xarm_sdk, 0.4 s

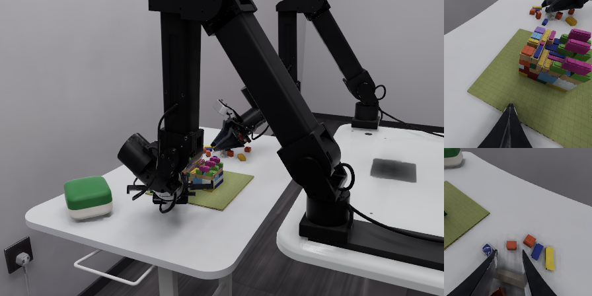R 376 -133 29, 66 51 -55, 62 -79 2, 33. L 346 156 16, 34 -75 -57, -91 -42 1, 0. Camera -72 841 409, 38 -86 -34, -91 -40 0
right.set_servo_cartesian([375.6, -132.6, 29.1, 178.4, -56.8, 39.5])
right.set_gripper_position(322)
left.set_servo_cartesian([345.6, 155.9, 15.8, 179.2, -55.3, -64.4])
left.set_gripper_position(0)

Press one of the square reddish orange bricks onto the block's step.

right.set_servo_cartesian([377.2, -130.2, 32.8, 179.5, -57.9, 39.1])
right.set_gripper_position(319)
left.set_servo_cartesian([345.7, 156.0, 15.6, 179.2, -55.2, -64.3])
